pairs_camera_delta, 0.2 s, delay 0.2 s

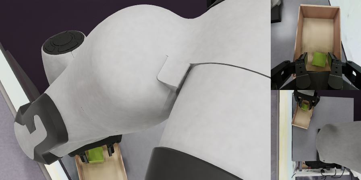R -84 137 912, 10 65 75, -95 28 -12, 45. Camera 960, 0 -29 -96

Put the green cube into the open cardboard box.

position x=+2 y=-1 z=-2 rotation rx=-0.1 ry=+0.0 rz=-0.1 grip=+1
